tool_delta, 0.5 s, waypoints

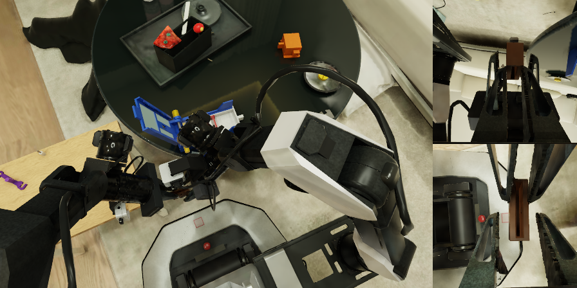R -72 630 107, -55 76 -35, -33 19 92, 31. L -96 608 102, 67 74 5, -30 21 93, 14. Camera 742, 0 94 34, 100 0 0

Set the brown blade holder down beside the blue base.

R499500501500500500471 L500500499500500500486
